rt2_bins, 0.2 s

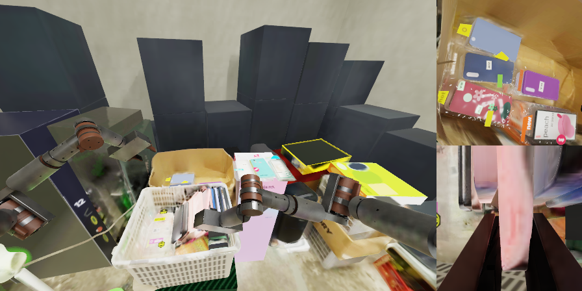R 496 46 860, 35 47 -81, 13 -88 -45, 9. L 769 351 1022, 60 -27 -75, 25 -83 50, 72. Base. Camera 147 -1 1416, 87 0 -49, 0 -100 0

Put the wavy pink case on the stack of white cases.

0 128 123 136 128 128 128 247 128 128 128 128 128 128 1 128 128 128
